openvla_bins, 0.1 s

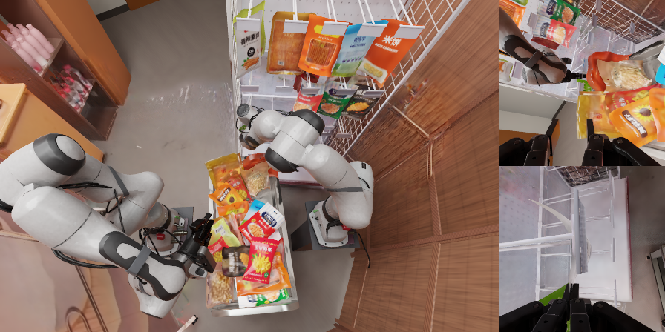R 77 -211 1387, 31 14 94, -7 99 -12, 3. L -157 212 910, 37 -63 68, 19 77 61, 35. Camera 1275, 1 -42 -91

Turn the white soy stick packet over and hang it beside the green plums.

128 127 129 128 128 128 0 128 128 128 128 128 128 99
